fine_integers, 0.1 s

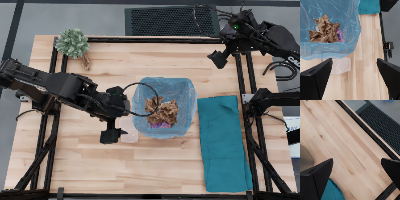R 176 -246 249, 36 45 -82, 78 -62 0, 80. L -120 91 276, -11 -51 -85, -99 2 12, 72. Camera -298 11 1019, 32 0 -95, 1 -100 1
17640,-24580,24916,-24973,-12002,-7826,7959,-12035,9063,27634,18839,-18591,3961,7208

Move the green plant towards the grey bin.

17645,-24578,24902,-24976,-11996,-7802,7936,-13054,10243,22012,21357,-17444,3208,7290
